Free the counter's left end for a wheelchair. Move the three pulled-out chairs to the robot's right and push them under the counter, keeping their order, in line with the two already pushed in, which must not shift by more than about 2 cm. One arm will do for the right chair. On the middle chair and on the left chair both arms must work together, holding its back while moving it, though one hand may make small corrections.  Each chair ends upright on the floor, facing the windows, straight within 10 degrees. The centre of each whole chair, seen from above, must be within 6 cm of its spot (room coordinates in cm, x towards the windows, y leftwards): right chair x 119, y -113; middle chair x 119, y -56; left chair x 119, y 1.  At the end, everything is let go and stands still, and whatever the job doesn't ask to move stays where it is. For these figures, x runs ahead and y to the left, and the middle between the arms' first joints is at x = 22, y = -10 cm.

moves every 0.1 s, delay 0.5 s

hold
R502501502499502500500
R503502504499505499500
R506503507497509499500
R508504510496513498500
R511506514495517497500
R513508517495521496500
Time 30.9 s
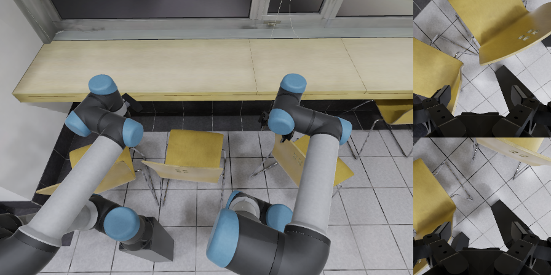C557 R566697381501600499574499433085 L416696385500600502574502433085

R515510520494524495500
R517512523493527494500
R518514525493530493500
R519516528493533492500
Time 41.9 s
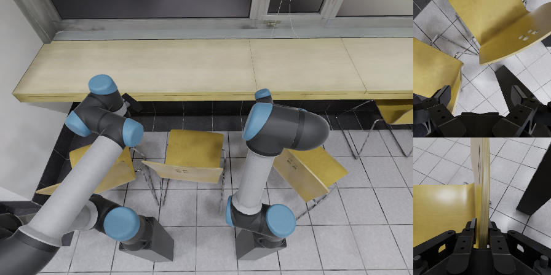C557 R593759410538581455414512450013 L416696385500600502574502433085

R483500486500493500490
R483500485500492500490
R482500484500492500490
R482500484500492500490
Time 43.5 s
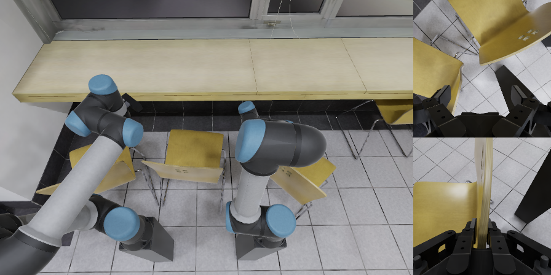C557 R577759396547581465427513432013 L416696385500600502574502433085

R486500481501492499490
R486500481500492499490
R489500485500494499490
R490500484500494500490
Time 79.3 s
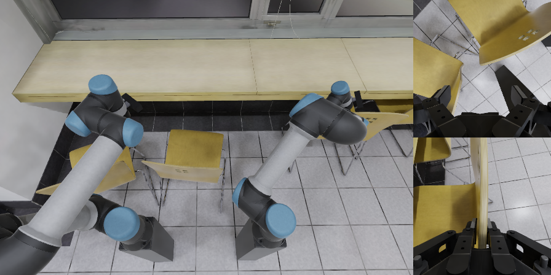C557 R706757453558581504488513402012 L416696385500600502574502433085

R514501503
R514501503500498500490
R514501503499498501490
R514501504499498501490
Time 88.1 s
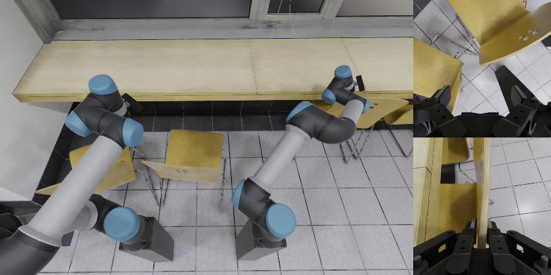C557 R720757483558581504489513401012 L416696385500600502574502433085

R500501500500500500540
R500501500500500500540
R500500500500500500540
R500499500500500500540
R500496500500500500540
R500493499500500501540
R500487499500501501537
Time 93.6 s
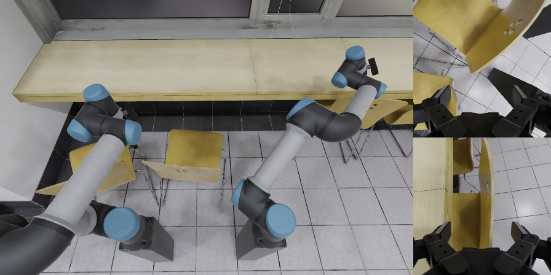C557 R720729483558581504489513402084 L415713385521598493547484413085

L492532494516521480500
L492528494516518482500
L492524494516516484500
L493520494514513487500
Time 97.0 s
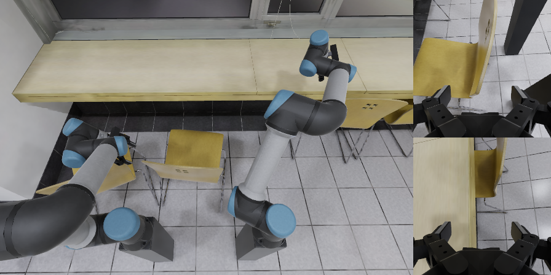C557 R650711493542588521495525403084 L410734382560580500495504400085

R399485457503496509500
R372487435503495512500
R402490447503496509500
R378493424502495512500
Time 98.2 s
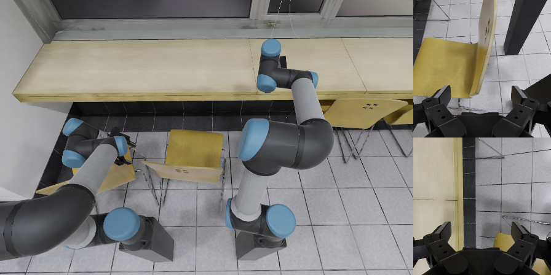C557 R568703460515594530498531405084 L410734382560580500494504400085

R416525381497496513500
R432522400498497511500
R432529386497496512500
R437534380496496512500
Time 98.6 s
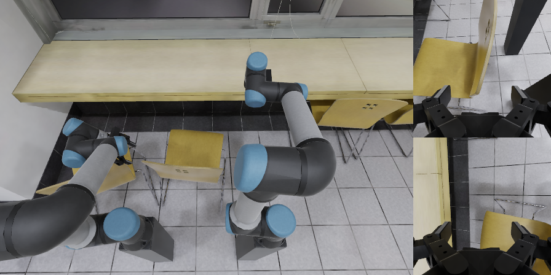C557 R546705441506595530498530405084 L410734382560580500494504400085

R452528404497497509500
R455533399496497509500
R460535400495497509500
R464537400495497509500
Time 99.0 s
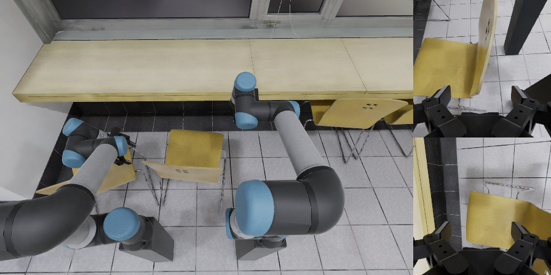C557 R527711417497596528498528404084 L410734382560580500494504400085

R470537407495497508500
R477532421496498507500
R484524442497498505500
R490516462498499504500
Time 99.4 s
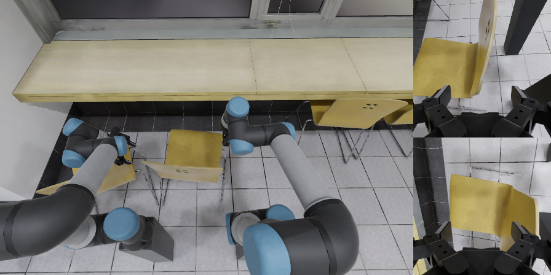C557 R514719392488596525498525403084 L410734382560580500494504400085

R494509478
R497504489
R498501495
R499500498
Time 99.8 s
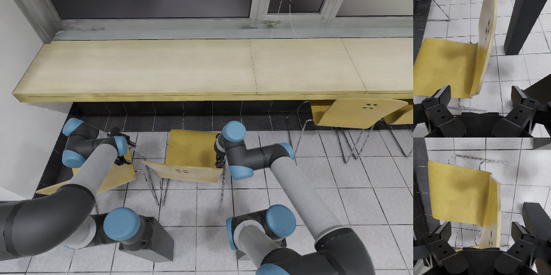C557 R507727371481596520499521402084 L410734382560580500494504400085

hold
hold
hold
hold
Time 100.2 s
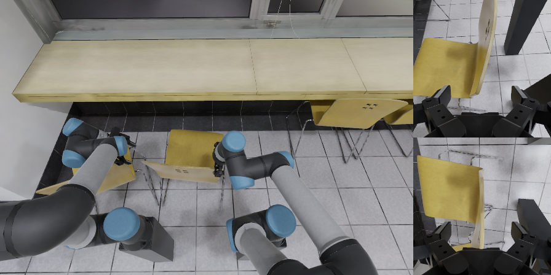C557 R505730366479596519499519402084 L410734382560580500494504400085

hold
R499505502 L503505500501501500500
R498511503 L507510500502502500500
R497516504 L510514500503504500500
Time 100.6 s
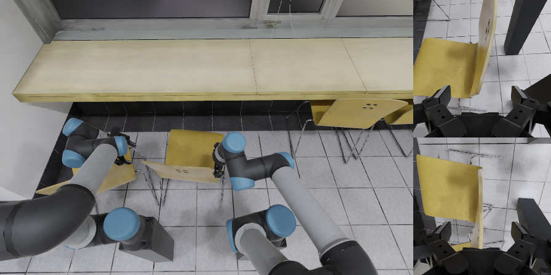C557 R505730366479596520499520402084 L410734382560580500494504400085

R496521504 L513518499503504500500
R496523504 L515521499503505500500
R496524504 L515522498503505500500
R496524504 L516523498503505500500
R497520503 L513519498502504500500
R497520503 L513519498502504500500
R497520503 L513519498502504500500
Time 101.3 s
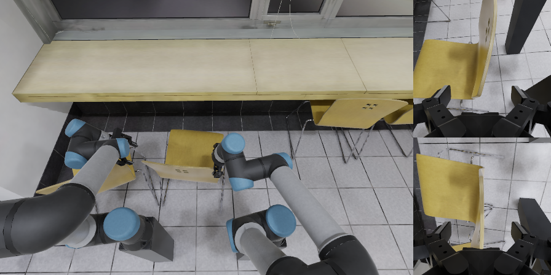C557 R504733367479596520499520402084 L412737383560580500491507401085

R497522504 L514521498502504500500
R496523504 L515522497502504500500
R496524504 L515522497503505500500
R496524504 L515522497503505500500
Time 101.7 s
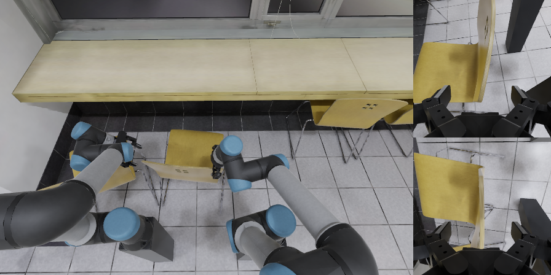C557 R503738368479596520499520402084 L416741383560580501488510401085

R496524504 L515522497503505500500
R497520503 L513519497502504500500
R497519503 L512518497501503500500
R498517503 L511517497501503500500
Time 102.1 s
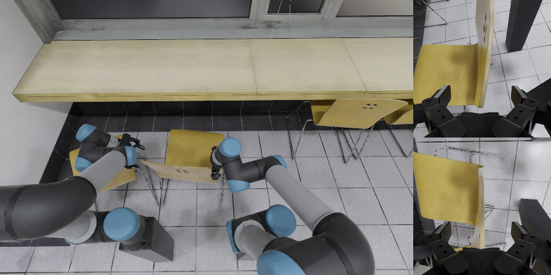C557 R502743369479596520499520402084 L419746383559580501484513402085

R498516503 L510516498
R498516502 L509515498501503500500
R498515502 L508514497
R498514502 L508513497501503500500
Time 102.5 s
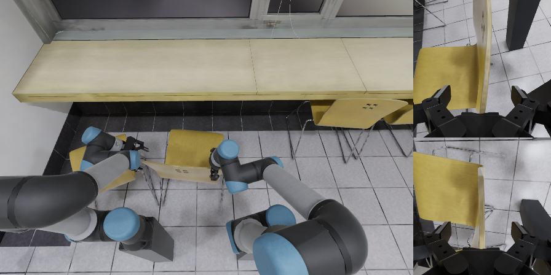C557 R501748370479596520499520402084 L422750382560580501480516403085

R498512502 L507513497
R499511501 L507512497
R499510501 L506511497501502500500
R499509501 L505510497
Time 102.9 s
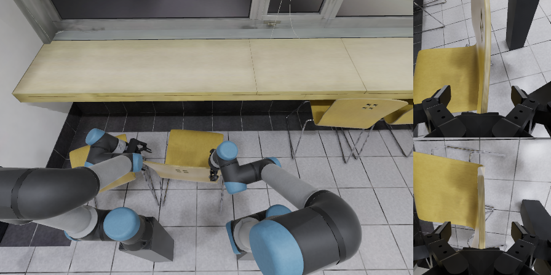C557 R501752370479596520499520402084 L425753383560580501478517404085

R499508501 L505509497
R499508501 L504509497
R500507501 L504508497500501500500
R500507501 L503508497
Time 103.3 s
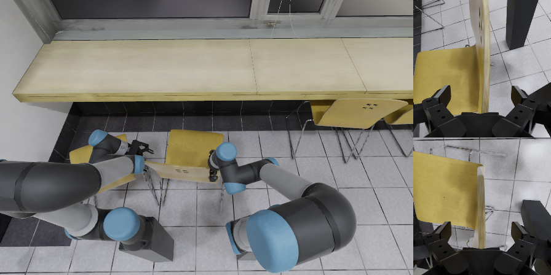C557 R500755371479596520499520402084 L426755382560580501476518405085

R500506500 L503507497
R500506500 L503507497
R500505500 L503507497500501500500
R500505500 L502507497
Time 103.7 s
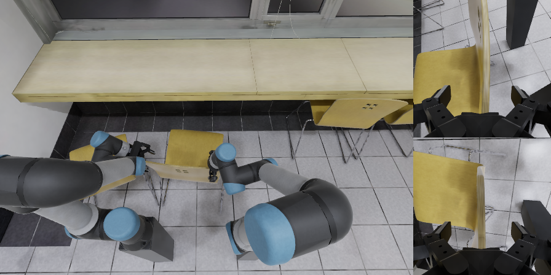C557 R500756371479596520499520402084 L427757382560580501475519405085

R500505501 L502506497
R500505501 L502506497
R500505501 L502506497
R500505500 L503506497499501500500
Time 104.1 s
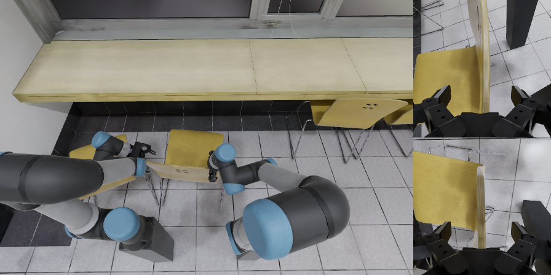C557 R500758371479596520499520402084 L428758382560580501475520405085

R500505500 L503506497
R500505500 L503506497500501500500
R500504500500499499460 L502506497500501500460
R500503500500499499460 L501505497500501500460
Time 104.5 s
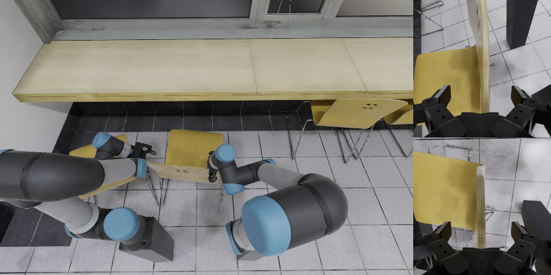C557 R499759372479596520499520402084 L429758382560580501474521406085

R500502500500500499460 L500504497499501500460
L500504497
R500501500500500500460 L500503497499500500460
R500501500500500500460 L500503497499500500460
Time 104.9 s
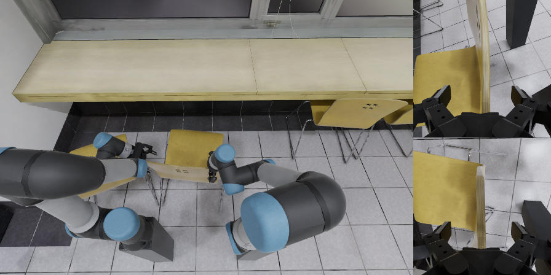C557 R499759372479596520499520402084 L429759382560580501474521406085

R500500500500500500460 L500502498499500500460
R500500500500500500460 L500501498500500500460
R500500500500500500461 L500500499500500500461
R500500500500500500474 L500500500500500500473
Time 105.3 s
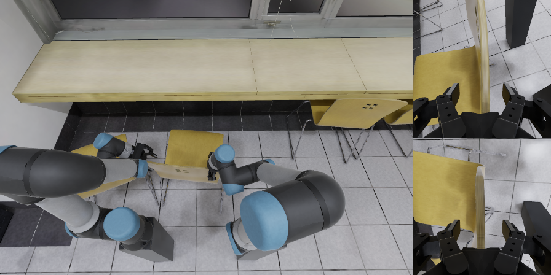C557 R499760372479596520500520402046 L429760382560580501473521406048

R500500500500500500488 L500499500500500500487
R500500500499500500490 L500499500500500500488
R500500500499500500490 L500499500500500500488
R500501500499500500490 L500499500500500500488
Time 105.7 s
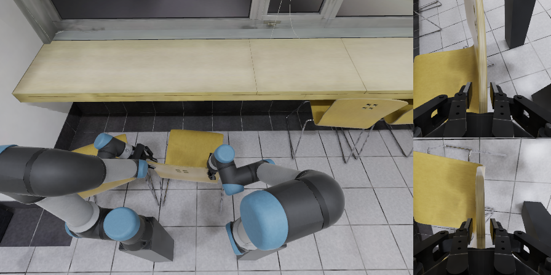C557 R499760372479596520500520402012 L429760382560580500473520406013

R500501499
hold
hold
hold
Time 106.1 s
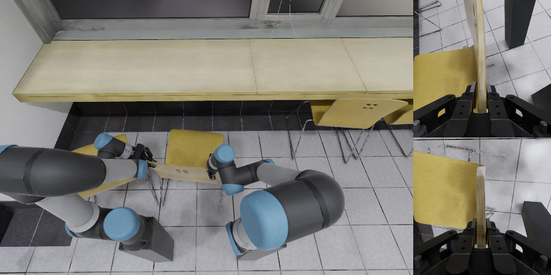C557 R499760372479596520500520402010 L429760382560580500473520406012

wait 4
R501499500 L501498501
R502498501 L502497502
R503496502 L503495503
R504495504 L505494504
R506494505 L506493506
R507493507 L507492508
R508494509 L508492510
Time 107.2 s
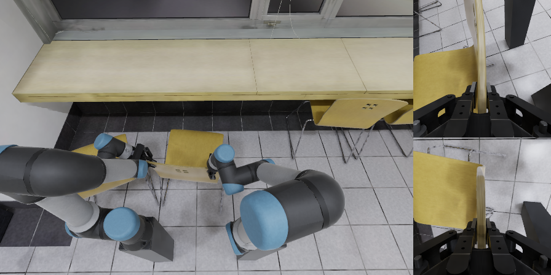C557 R499760372479596519500520402010 L429760381560580500473520406012

R509494510 L509493511
R509495511 L509494512
R510496512 L510495512
R511497512 L511496513
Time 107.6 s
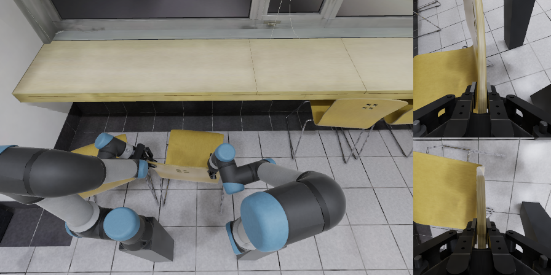C557 R500759372479596518500519402010 L430760381560580499473519406012

R511497512 L511496513
R511498512 L511496513
R512498512 L511496513
R512498512501500500490 L512496513501499500490
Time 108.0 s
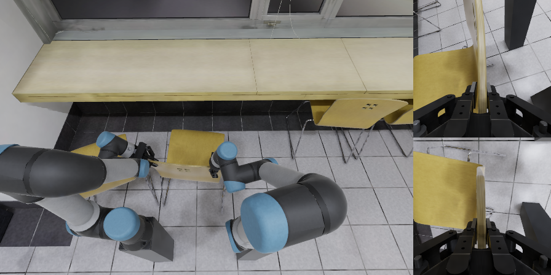C557 R502759373479596518500519402010 L432759383560580499473519406012

R512498513 L512497514
R512498513 L512497514
R512498513 L512497514
R512498512 L512497514
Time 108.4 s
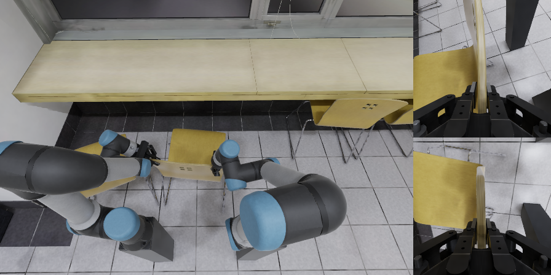C557 R505759375479596518500519402010 L435759384560580499473519406012

R512498512 L512497513
R512498512 L511497513
R511498512 L511497513
R511498512 L511496513
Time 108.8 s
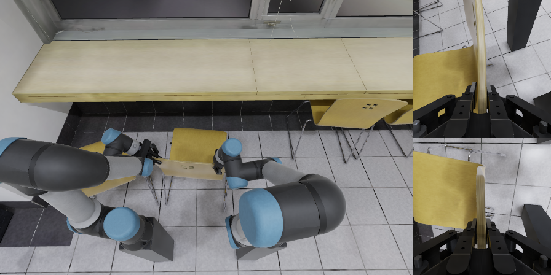C557 R507759378479596518501519402010 L438759386560580499474519405012

R511498512 L511497513
R512498513 L512497513
R512498513501500500490 L512497513
R512498513 L512497513
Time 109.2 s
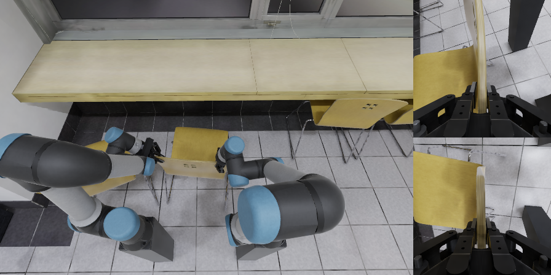C557 R510759380479596518501519402010 L440759388560580499474519405012

R512498512 L512497513
R512498512 L512497513
R512498512 L512497513502499500490
R512498513 L512497513
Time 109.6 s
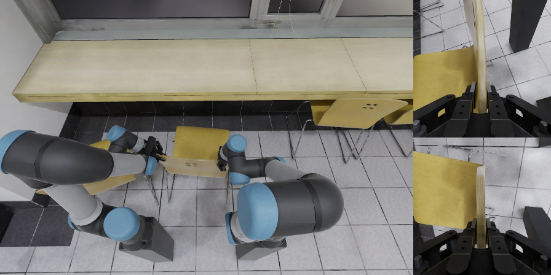C557 R513759382479596518501519402010 L443759390559580499474519405012

R512498513 L512497513
R512498513 L512497513
R512497513 L512496513
R512497513 L512496514
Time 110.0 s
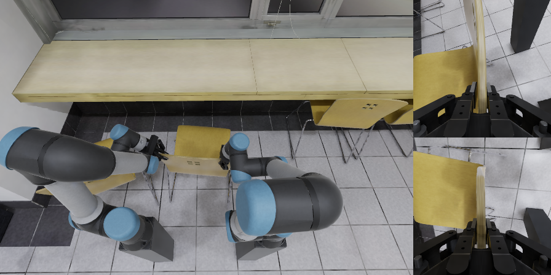C557 R515759384479596518501519402010 L445759392559580499474519405012

R512497512 L512497514
R512498512501500500490 L512497514
R512498512 L512497513
R512498513 L512497513
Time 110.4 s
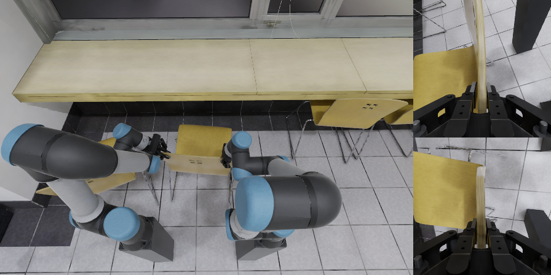C557 R518759386479596518501519402010 L448759394559581500474519405012

R511498513 L511497513
R509498511 L509497511
R509498510 L509497511
R508498510 L509497511
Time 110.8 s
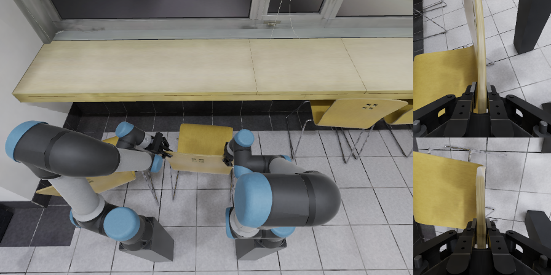C557 R521759388479596518501519402010 L450759396559581500474519405012

R508497509 L508497510
R508497509 L508497510
R508497509 L508497510
R507497509 L508497510
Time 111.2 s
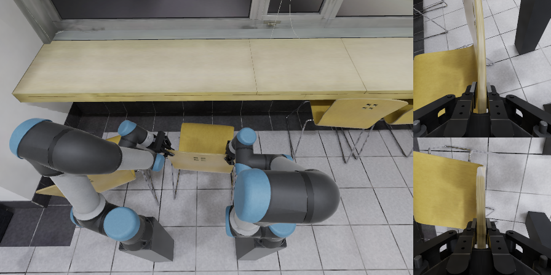C557 R523759390479596518502519402010 L453759398559581500474519405012

R507497509 L507497509
R506498508 L506497509
R506498508 L506497508
R506498507 L506497508
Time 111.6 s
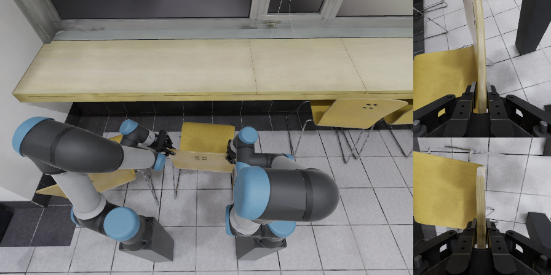C557 R524759391479596518502519402010 L454759399559581500474519405012

R505497507 L506497508
R505497507501500500490 L505496507
R505497507 L505496507
R504497506 L504496507
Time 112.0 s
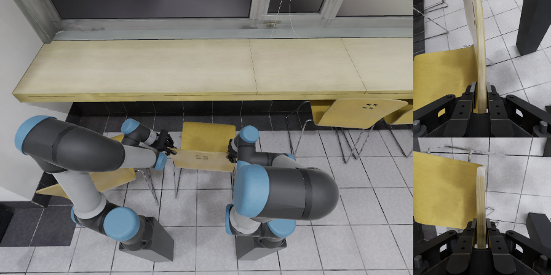C557 R526759392479596518502519402010 L456759400559581500474519405012

R504498506 L504497507
R504498506 L504497507
R504498506 L505497507501499499490
R505498507 L505497507
